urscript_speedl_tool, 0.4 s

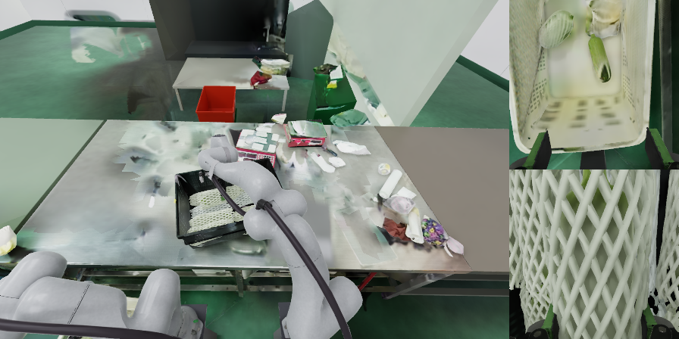R -162 942 648, -2 93 -37, -30 35 89, 68. L -779 1264 108, -15 99 2, 8 0 100, 88. Camera 1099, 2 74 67, 100 -2 0

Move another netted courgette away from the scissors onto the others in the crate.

speedl(in_tool([0.080, -0.005, 0.127, 0.15, 0.04, 0.06]), a=5) # right
rq_move(173) # right
speedl(in_tool([0.000, 0.000, 0.000, 0.00, 0.00, 0.00]), a=5) # left
rq_move(0) # left
